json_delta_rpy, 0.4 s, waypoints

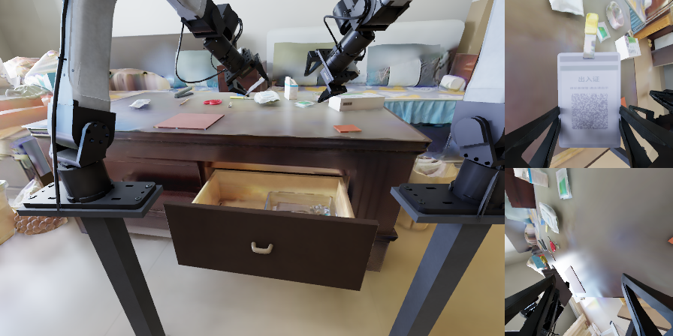R 420 -130 122, 59 41 -69, -58 -38 -72, 93. L 454 50 123, 44 -57 -69, -12 -80 59, 78. Camera -315 8 225, 89 7 -46, 6 -100 -3

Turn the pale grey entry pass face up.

{"right": {"position": {"x": -22.0, "y": -44.1, "z": -17.3}, "rotation": {"roll": -17.7, "pitch": 12.5, "yaw": -16.5}, "grip": 0.90}, "left": {"position": {"x": -7.6, "y": 16.9, "z": -53.1}, "rotation": {"roll": 25.8, "pitch": 3.1, "yaw": 0.3}, "grip": 0.75}}
